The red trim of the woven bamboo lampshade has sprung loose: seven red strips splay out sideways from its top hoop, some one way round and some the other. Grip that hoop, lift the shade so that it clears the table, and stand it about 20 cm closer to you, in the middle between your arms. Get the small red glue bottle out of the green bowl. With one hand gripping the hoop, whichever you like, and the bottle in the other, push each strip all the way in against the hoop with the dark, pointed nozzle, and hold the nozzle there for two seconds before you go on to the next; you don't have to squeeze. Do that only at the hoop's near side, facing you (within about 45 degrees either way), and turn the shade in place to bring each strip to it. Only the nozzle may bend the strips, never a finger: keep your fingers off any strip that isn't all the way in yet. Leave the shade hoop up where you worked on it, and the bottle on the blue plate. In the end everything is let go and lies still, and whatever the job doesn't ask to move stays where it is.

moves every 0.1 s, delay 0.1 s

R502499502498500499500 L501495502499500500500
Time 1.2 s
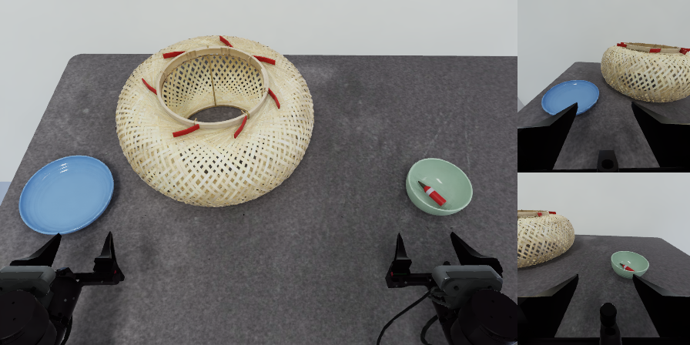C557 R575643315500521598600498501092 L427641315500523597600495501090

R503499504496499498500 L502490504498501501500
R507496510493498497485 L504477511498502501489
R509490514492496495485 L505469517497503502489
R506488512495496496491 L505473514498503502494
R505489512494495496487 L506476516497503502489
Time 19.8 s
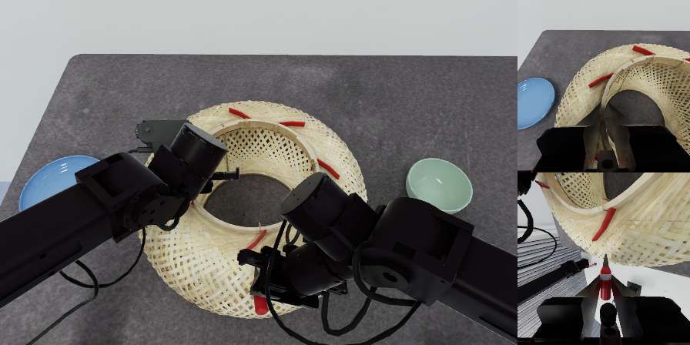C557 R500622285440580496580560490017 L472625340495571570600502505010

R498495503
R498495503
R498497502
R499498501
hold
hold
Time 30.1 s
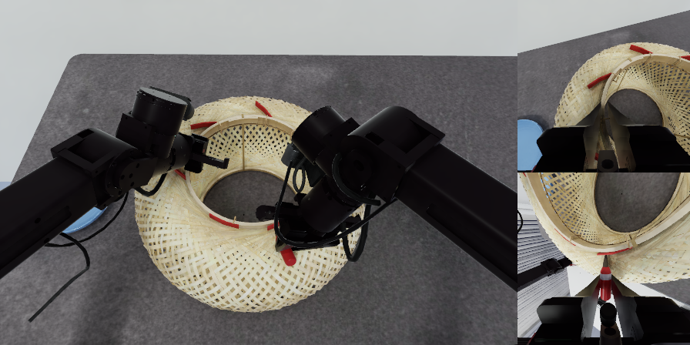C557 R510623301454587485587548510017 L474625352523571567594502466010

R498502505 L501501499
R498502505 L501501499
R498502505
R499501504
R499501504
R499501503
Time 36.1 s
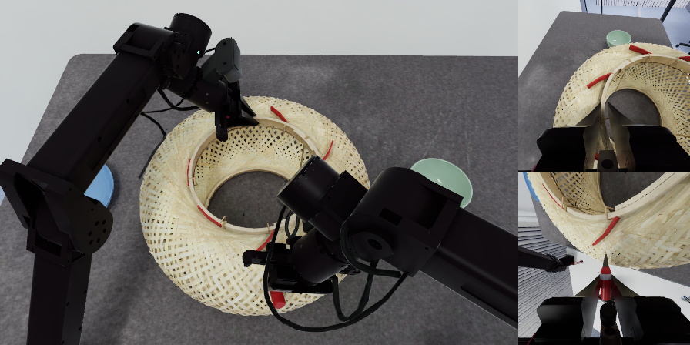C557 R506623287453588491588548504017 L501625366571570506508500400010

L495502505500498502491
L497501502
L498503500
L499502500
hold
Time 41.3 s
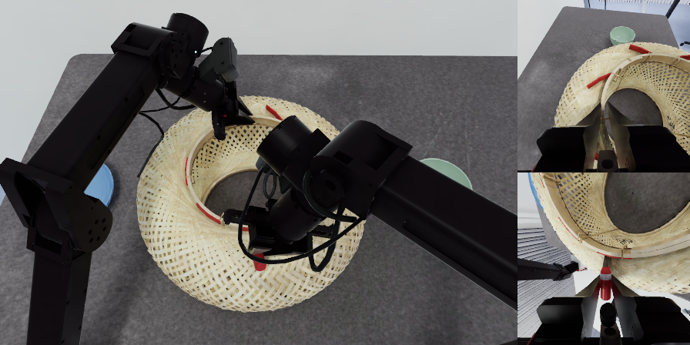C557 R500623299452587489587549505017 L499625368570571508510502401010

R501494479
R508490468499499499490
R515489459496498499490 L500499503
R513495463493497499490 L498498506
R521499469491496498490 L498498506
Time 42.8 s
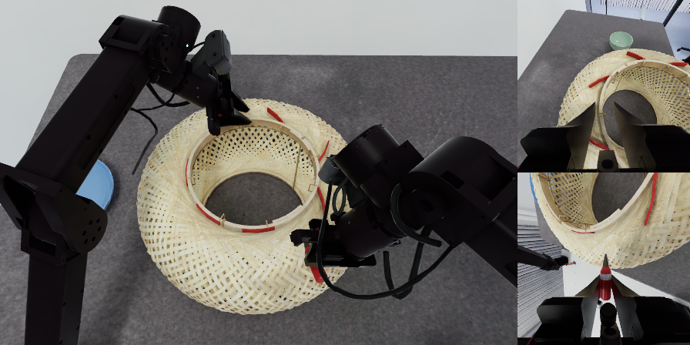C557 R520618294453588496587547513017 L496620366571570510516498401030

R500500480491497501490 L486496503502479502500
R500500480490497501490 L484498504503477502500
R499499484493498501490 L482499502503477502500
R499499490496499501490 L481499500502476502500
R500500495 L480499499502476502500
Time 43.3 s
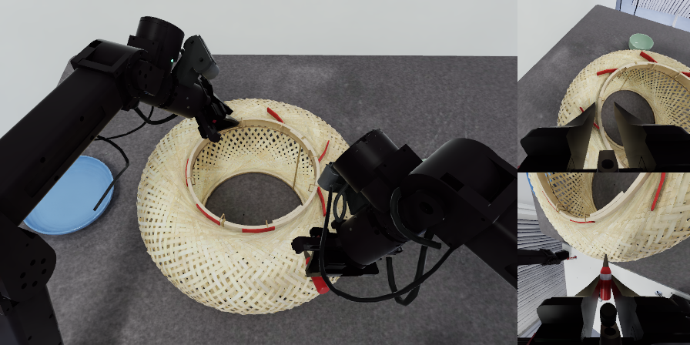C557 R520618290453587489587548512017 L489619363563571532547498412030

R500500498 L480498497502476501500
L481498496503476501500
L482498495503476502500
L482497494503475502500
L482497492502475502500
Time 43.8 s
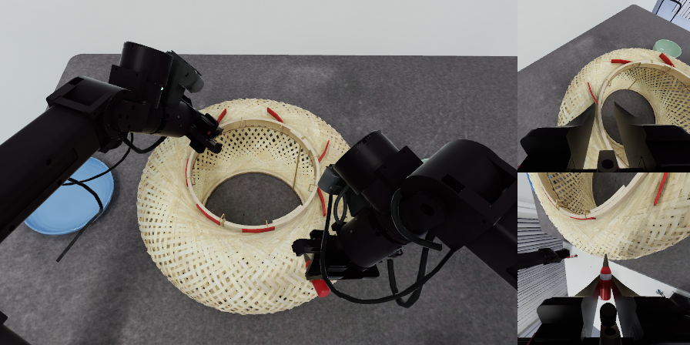C557 R520618289452587488587549512017 L481620357547572551574499433030

L482497491502475501500
L483498490502475501500
L484497489503475501500
L485497488503475502500
L485496488503474502500
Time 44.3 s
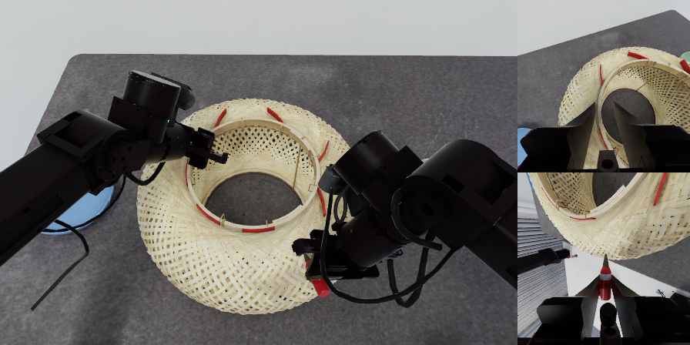C557 R520618289452587488587549511017 L476620349526572564593500462030

L486497486502474502500
L486498484502474502500
L487498483502474502500
L488498482502474502500
L489497482503474502500
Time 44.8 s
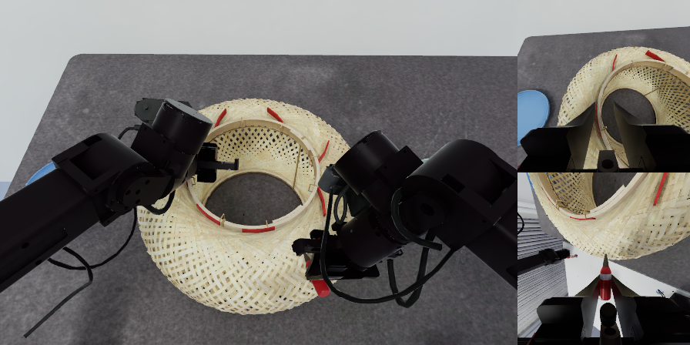C557 R520618289452587488587549511017 L475620340502573569600500497030

L490497483503475503500
L491498490503482503500
L491497492503484503500
L493496492503484503500
L494496491503485503500
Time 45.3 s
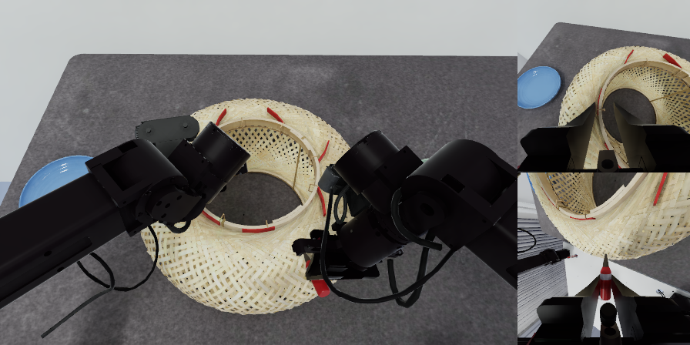C557 R520618289452587488587549511017 L475620333484573566597500524030

L493497494503489503500
L493496495503490504500
L494495495503490504500
L494496495504490504500
L494495497504492504500
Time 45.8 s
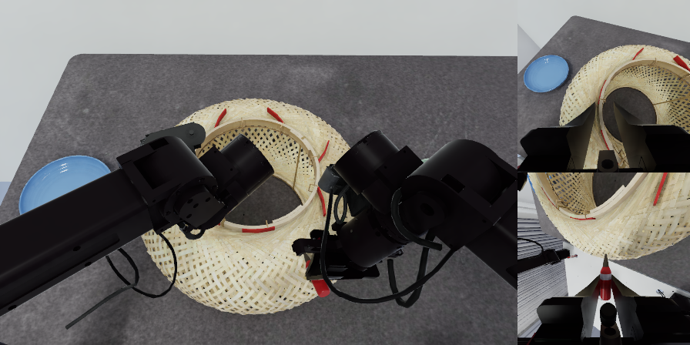C557 R520618289452587488587549511017 L475620329475574562593500538030

L494495498504494504500
L494495499504495504500
L494495501504496505500
L494495502504498505500
L494495503504499505500
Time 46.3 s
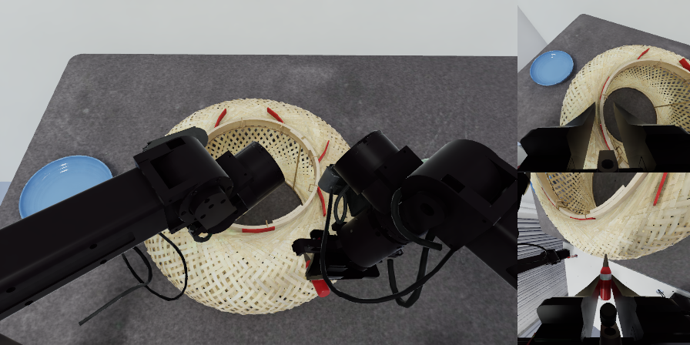C557 R520618289452587488587549511017 L476620328471574561590500544030

L494494503504499504500
L494494503503499504500
L496496502502500503500
L498498501
hold
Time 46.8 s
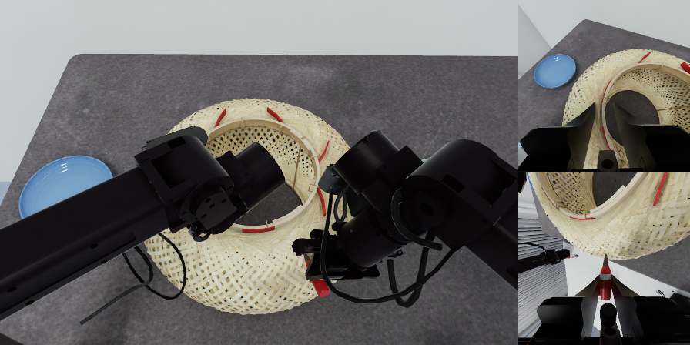C557 R520618289452587488587549511017 L474619329468571562590502544030

hold
hold
hold
L500503500
L500506500
L501508501
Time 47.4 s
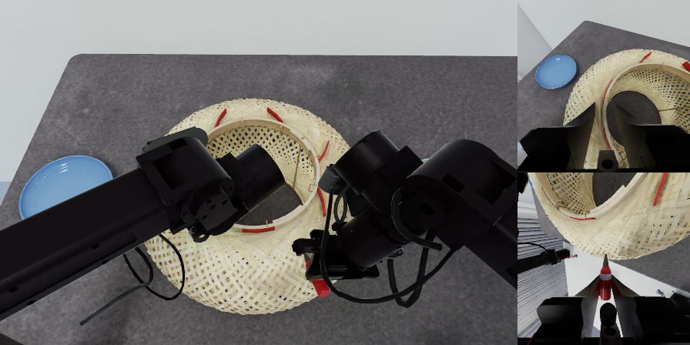C557 R520618289452587488587549511017 L474620329467571562590503544030

L502508501
L502508501501501499500
L501507501
L501505501
L501505501
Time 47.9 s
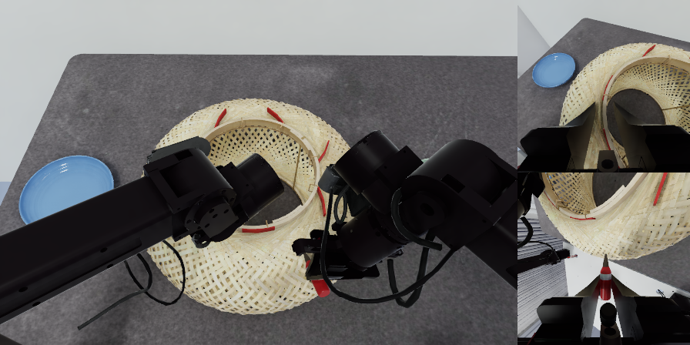C557 R520618289452587488587549511017 L474625329467571562590503543030

L501504501
L501501501
hold
hold
hold
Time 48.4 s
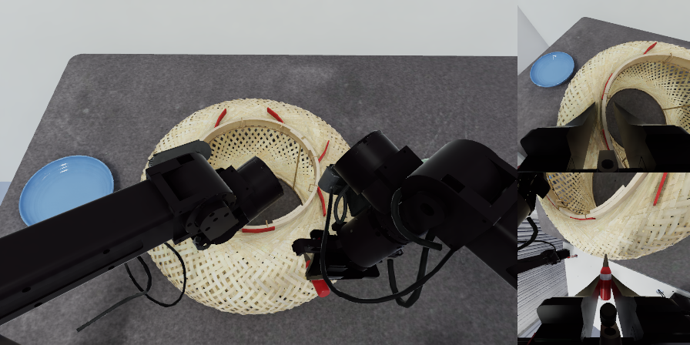C557 R520618289452587488587549511017 L474626329468571563590503543030

L500500500500500500470
L500500500500500500470
L500500500500500500485
L499500501500500500495
hold
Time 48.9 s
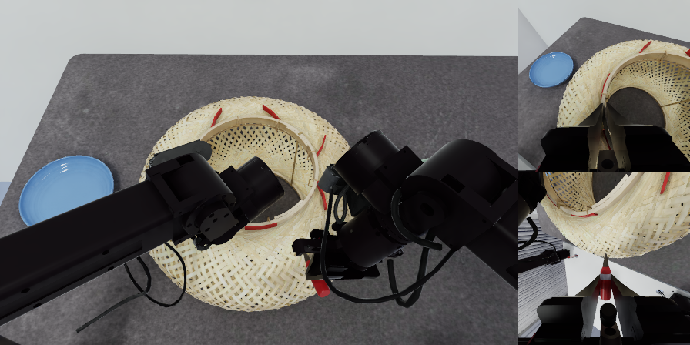C557 R520618289452587488587549511017 L475626329468571563590502543005

hold
hold
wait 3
L499499502500502500496
L499499503500504500496
L498498508500509500496
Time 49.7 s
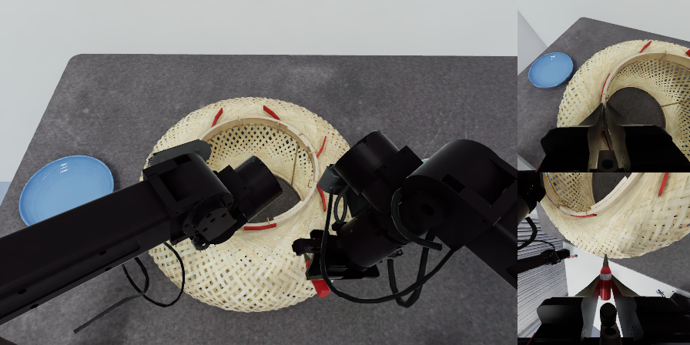C557 R520618289452587488587549511017 L474626329470571563591503540005

L498497512500514499496
L500496517500519499496
L504496519501522499496
L508497519500525498496
R500501500 L511497519500526498496
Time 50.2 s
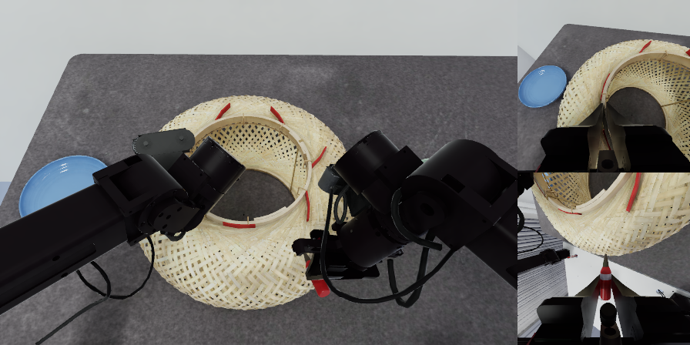C557 R520618289452587488587549511017 L470625337485571569598504517005

L512497512500518498496
R499503501 L514497510500517497496
R498505502 L513498510500517497496
R498505503 L513498510500517497496
R498503502 L513497506500513497496
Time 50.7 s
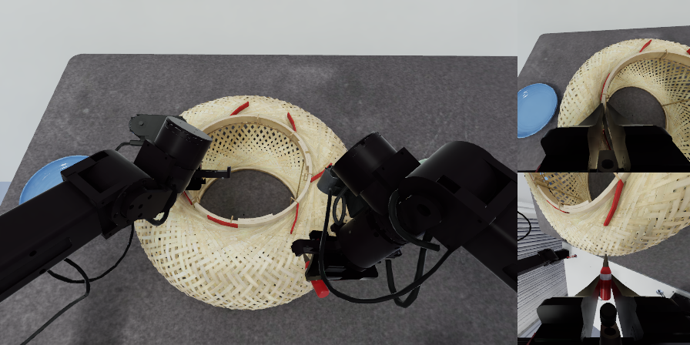C557 R520620289453587488587549511017 L470625343500571570600505495005

R498504503 L513497505500512497496
R498506503 L513497505500512496496
R497507504 L513497506500512496496
R497506504 L513497504500510496496
R497505503 L513497502501509496496
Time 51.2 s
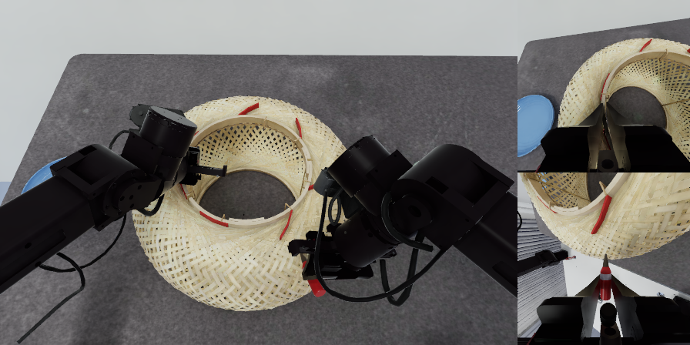C557 R519622290453587488587548511017 L470625345507572569599505484005

R498503502 L513497501501507496496
R499501501 L513497500500505496496
L511497499500504496496
L511497499500504496496
L509497500501503497496
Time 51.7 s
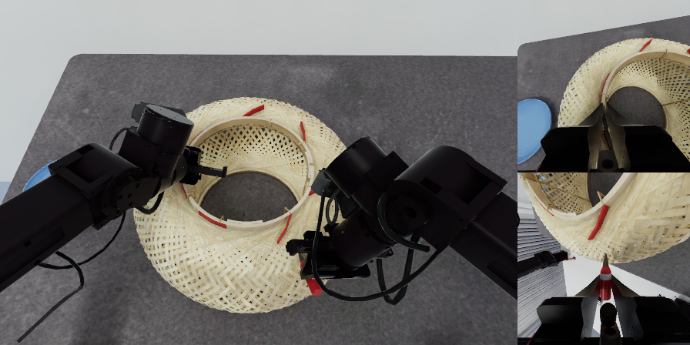C557 R519623291453587488587549511017 L471626345511572569598504479005

L507497501501502498496
L504497502
L500497503
L500497502
L500498502
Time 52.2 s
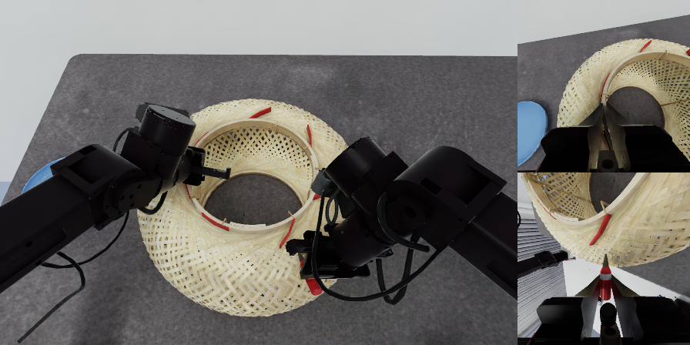C557 R519623291452587488587549511017 L473625345514572568597503477005

L499498501
hold
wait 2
R498500503
R496500505
R491498509499499500490
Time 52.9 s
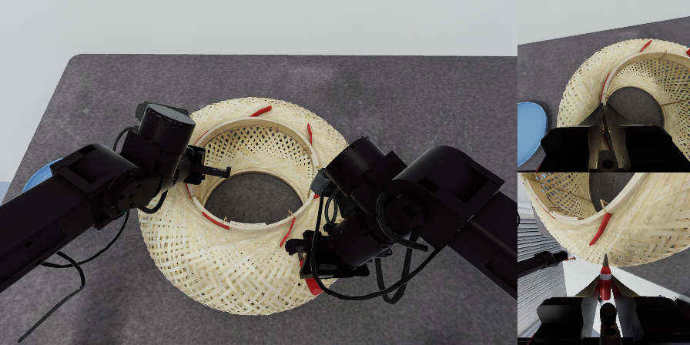C557 R518623291453587488587548511017 L473625346514571569597502477005

R487497513
R485497513
R487497511
R489497509
R491497509 L502500499
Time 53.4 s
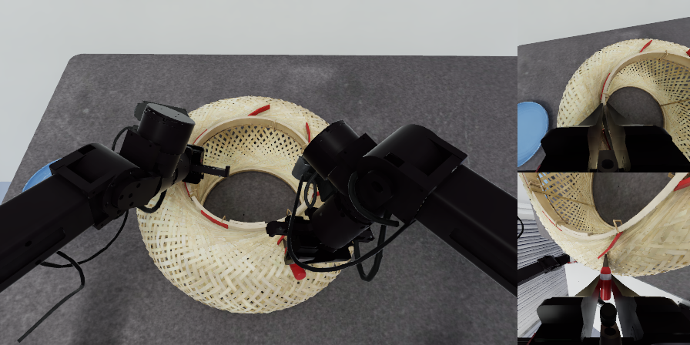C557 R512623297454588486587548510017 L472625346513571569598503479005

R492497509 L503501499
R493497509 L502501499
R493497509 L502501499
R494497509 L502501499
R495498509 L502501498
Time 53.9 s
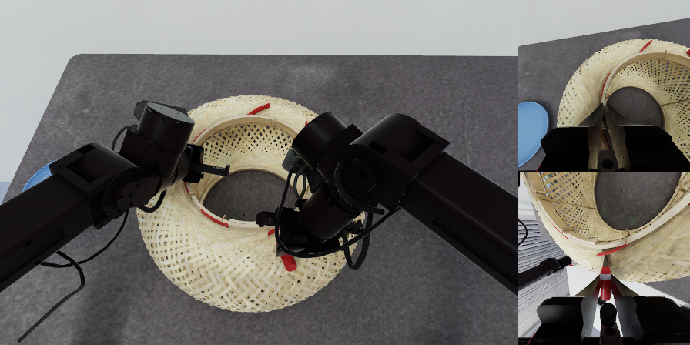C557 R510623299454588485587548510017 L472625346513571569598503479005

R497499506 L502501499
R498500505 L501501499
R498500504
R498501504
R499500504
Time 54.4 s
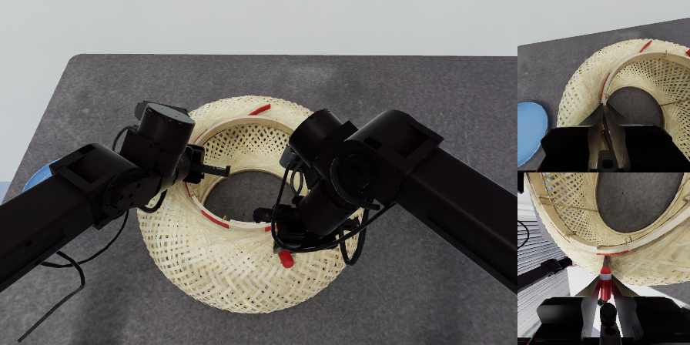C557 R509623300454587485587548510017 L473625346514571569598503478005

R499500504
R499500504
R499500504
R499500504
R499500504
R499500504
R499500503
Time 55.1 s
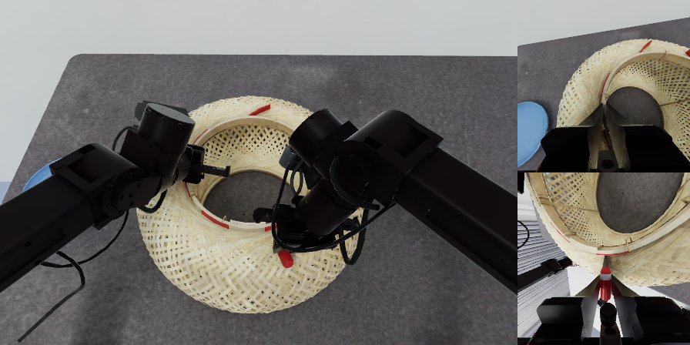C557 R509623300453587485587548511017 L473625346513571569598503478005

R499499503
R499499502
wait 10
R500499499
R500499497
R500497489 L501501500
R500496481 L501501501499502500496
R498493469498502500490 L501501505500506500496
R497493462496504498490 L499500511501509501496
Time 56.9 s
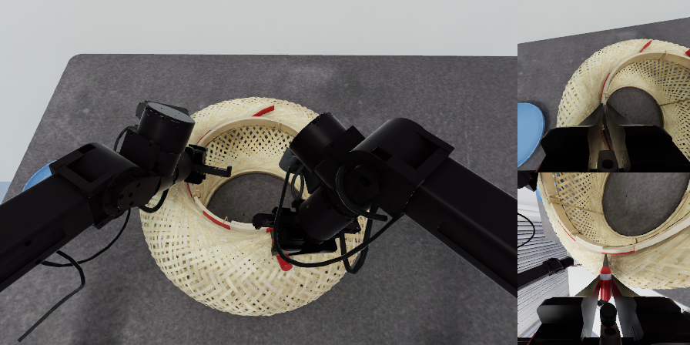C557 R507620297450586491585550514017 L475625345520572566596499472005

R497494462495504497490 L498497520503512502496
R499499466493505495490 L498496525504514503496
R503503476494504494490 L501496526504516502496
R507505483494503494490 L502497525504517502496
R509507488494502494490 L504497524504518502496
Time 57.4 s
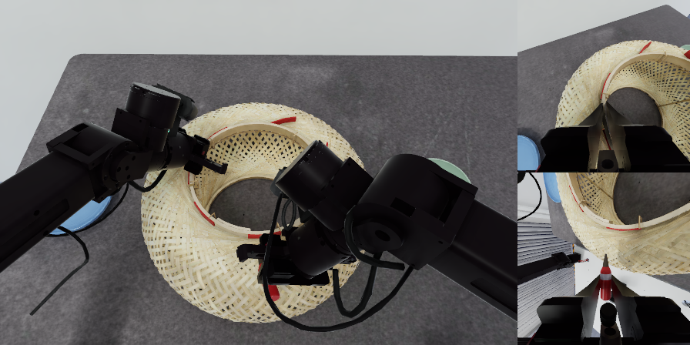C557 R503616287449585493585552510017 L479625352539572557583498445005

R510507489494501495490 L505498522503518502496
R510507490495500495490 L505499520503518502496
R510507490495500495490 L505500519502518503496
R510507490495500495490 L506501517502519503496
R510508490495500494490 L507502515501519503496
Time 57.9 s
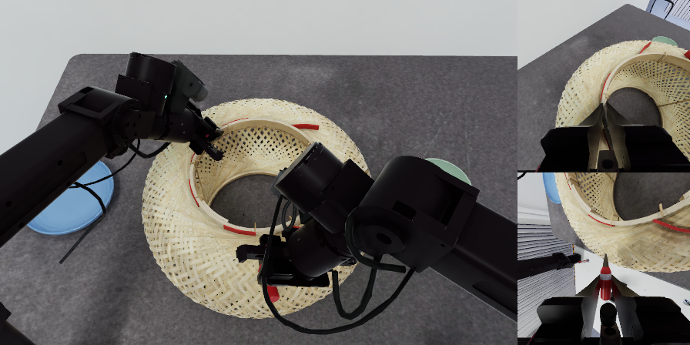C557 R504616287449586493585551509017 L486624360558570542559499419005

R508506492495500495490 L508504513501519503496
R505504494497500497490 L508505511501518503496
R502502497 L502506508500511503496
R500503499 L500507506499509503496
R500505501 L500506507499508503496
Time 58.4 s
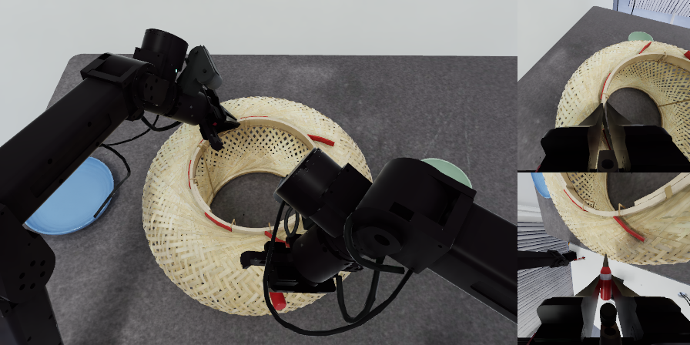C557 R505618285453588490587548508017 L493624364567569525534501406005

R500506502 L501507506499508503496
R499503503 L497507504499504503496
R498504503 L495507503499502503496
R498505504 L496506504499502503496
R499507504 L497507504499502503496
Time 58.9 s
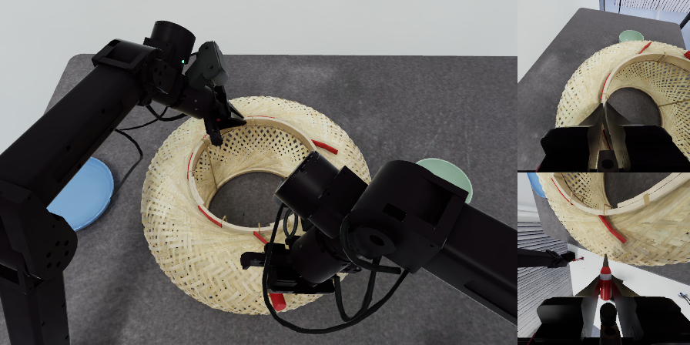C557 R506620285453588489588547507017 L495623366570569518523502403005

R499505504 L496508503498501503496
R499504503 L494507502498500503496
R498503503 L493506503498499502496
R499503503 L492506503499498502496
R499501502 L492507504499497503496
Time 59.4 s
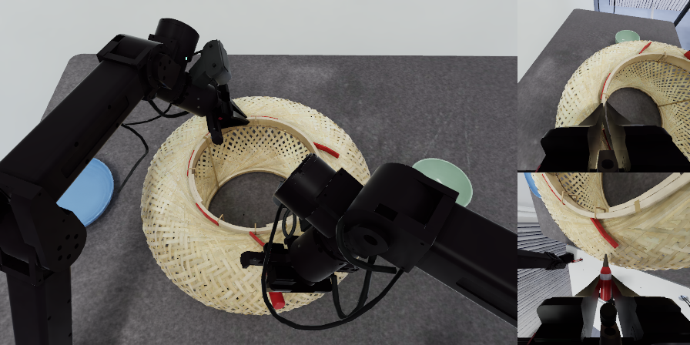C557 R505622286453588489588548507017 L497624365571569515519501402005

L492506504499497503496
L492504504500497503496
L494504503499498502496
L497503502
L498503501
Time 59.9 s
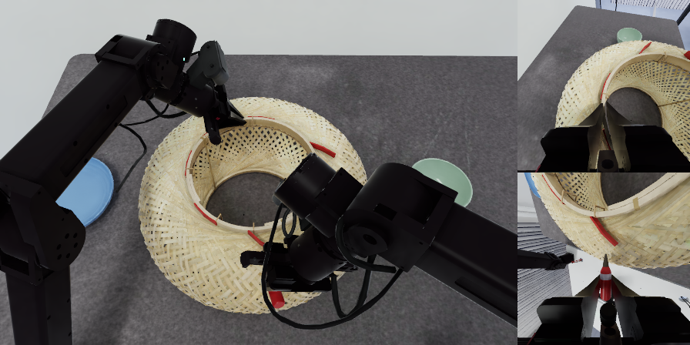C557 R505622287453588489588548507017 L495625366569571516521501402005

hold
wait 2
R500500503
R500500506
R501500512499500500490
R503498516
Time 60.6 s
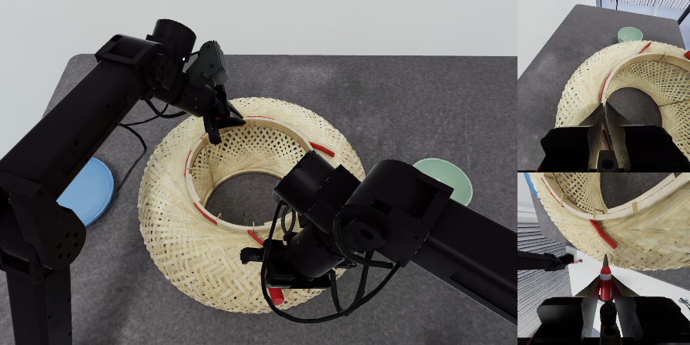C557 R505623289453587489587548507017 L495625366569571516522501402005

R506498517
R507498515
R506498511
R505499514
R503499515 L501500498
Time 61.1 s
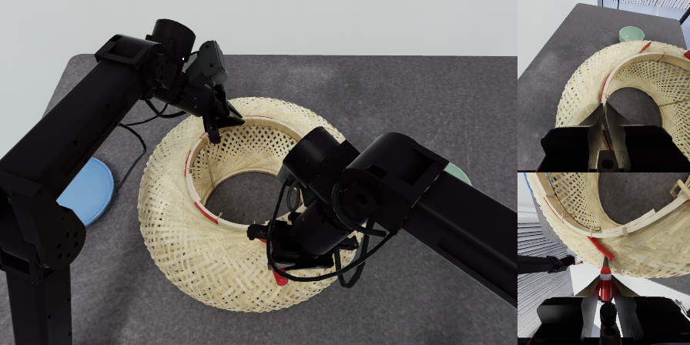C557 R507623295452587486587549506017 L494625367569571516523501403005

R502498514 L501500498
R502498512 L501500498
R501498512
R500498512
R500499510
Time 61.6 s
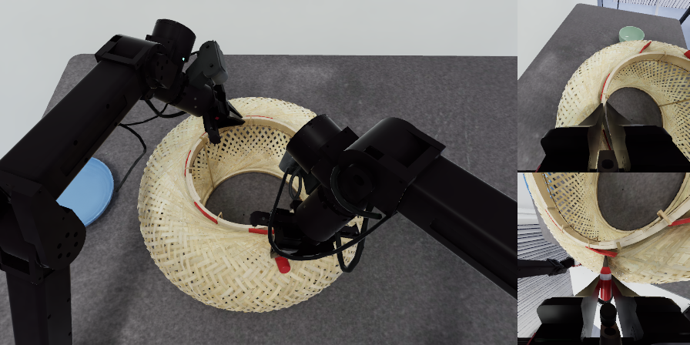C557 R508622299453587486587548506017 L494625367569571516522501402005

R500499507
R500500505
R500501505
R500501505
R500501505
R500501505
R500501504
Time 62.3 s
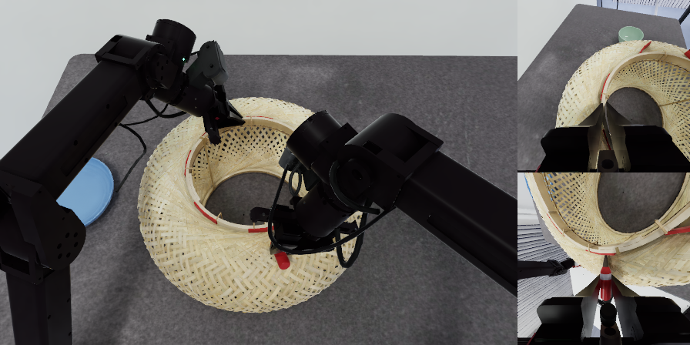C557 R508622300452587486587549506017 L494625367569571516522501402005

R500501504
R500501504
R500501503
R500501503
R500500503
R500500503
R500500503
R500500503
R500500502
R500500502
R500500502
R500500502
R500500502
R500500502
R500500502
R500500502
R500500502
R500500502
R500500502
R500500502
R500500502
R500500500
R501499499
R503497492
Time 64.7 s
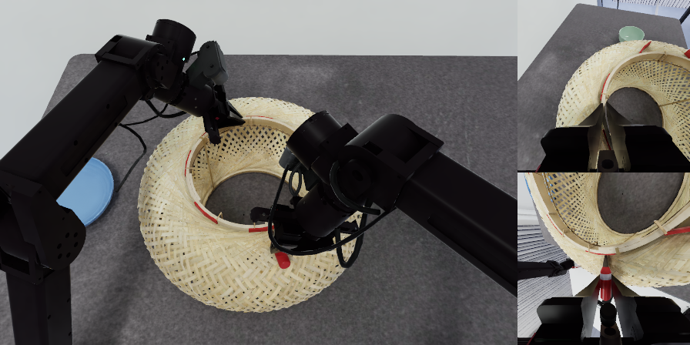C557 R508623300453587487587548507017 L494625367569571517522501402005

R506495484500499500490
R510492475
R513491467496498500490 L501499503
R514491464493496501490 L499499505
R515492465492496500490 L499499506
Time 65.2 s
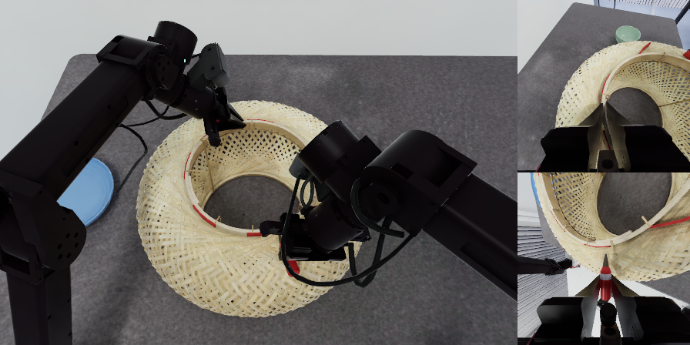C557 R512620295453588494587548511017 L495626365569571514520500402005

R511494470492496500490 L499499505502498500526
R508495473493496500490 L499499505502498500526
R505498478493497500490 L496497506503499501517
R503499482493497500490 L495494505503499502500
R503500484492498500490 L492491503502498502500
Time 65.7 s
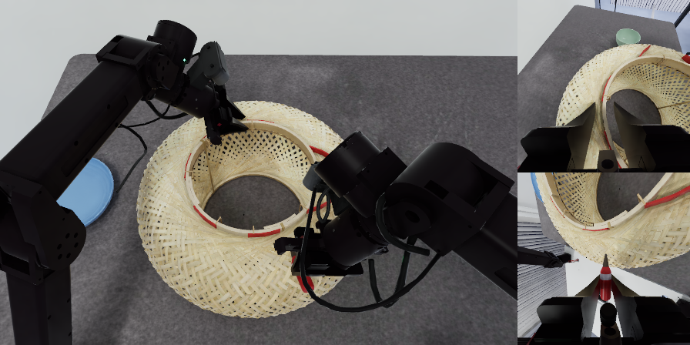C557 R515618291453588493587548512017 L495624366570570515521499402029

R502499484493498500490 L490490501501498502500
R502499484493498500490 L489490501501493502500
R502499484493498500490 L490490501501489502500
R501499488494498501490 L490493502502483502500
R501499492496499501490 L490497502502479502500
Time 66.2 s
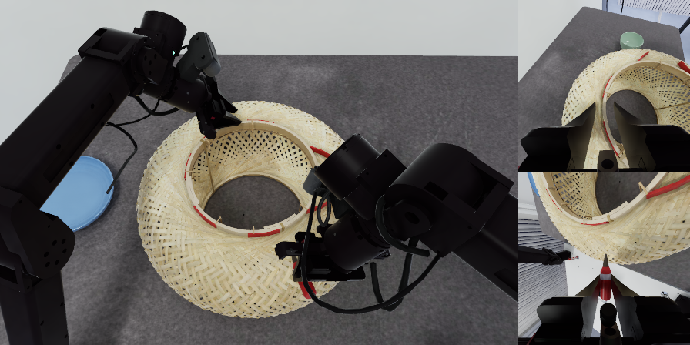C557 R515618288453588488587548511017 L491619364567571522533498406029

R501500496 L487499501502477502500
L483499500502477501500
L480498499503476501500
L480498497503476501500
L482497496503476501500
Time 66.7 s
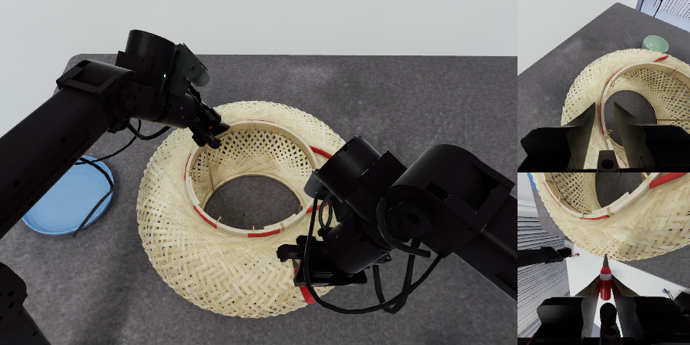C557 R516618287453587487587549511017 L484620360555572543563499422029

L482497495503476501500
L482497493503476501500
L483497492503475501500
L484497491503475501500
L484497490502475501500
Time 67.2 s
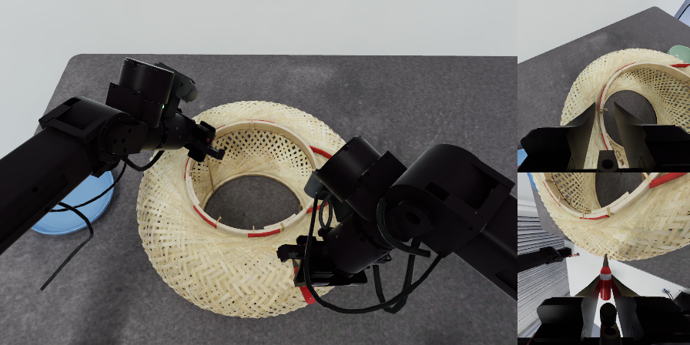C557 R516618287453587487587549511017 L478620353536572559586499448029

L484497489502475501500
L485497487502475502500
L486498485502475502500
L486498485502475502500
L487498484502474502500
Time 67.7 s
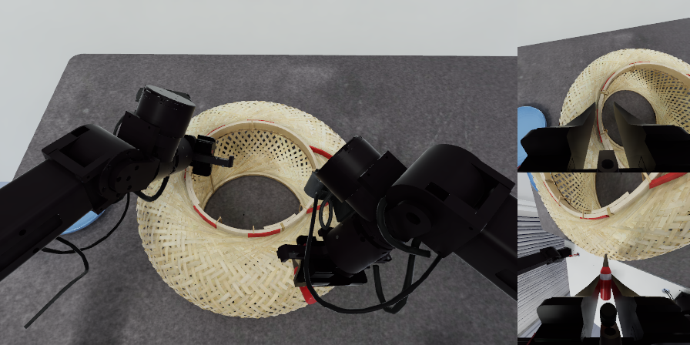C557 R516618287453587487587549511017 L475620345513573567598500481029

L488498484503474502500
L490497491503483502500
L491497493503484502500
L492497492503484502500
L493498490502484502500
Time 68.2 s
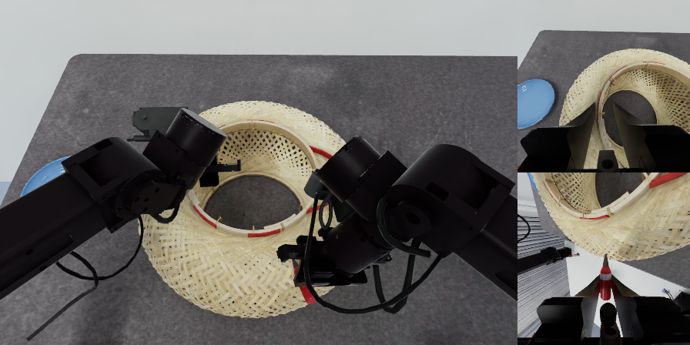C557 R516618287453587487587549511017 L474620338495573568600500507029

L492498495502488502500
L493497497503490503500
L494497496503490503500
L494497495503490503500
L493497495503490503500
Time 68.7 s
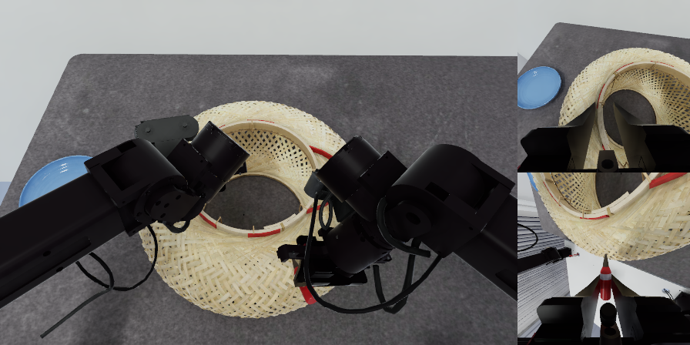C557 R516618287453587487587549511017 L474620334485573566598500522029

L494497497503491503500
L494497498503492503500
L494497500503495504500
L494496501503497504500
L494496503503498503500
